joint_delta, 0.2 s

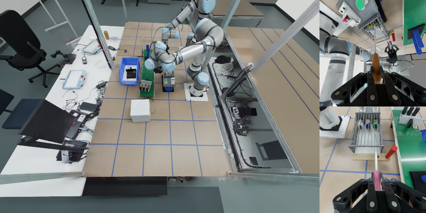R joints 104 -86 128 -139 -64 -77, 370 -15 124, -2 45 -89, 100 5 0, 21. L joints -64 -96 -93 -142 61 -15, 364 256 353, -48 -77 -42, 85 -53 0, 25. Camera 461 1142 1032, -4 -49 -87, -100 0 5

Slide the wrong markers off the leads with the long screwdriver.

R507505496495498508480 L500500500500500500475
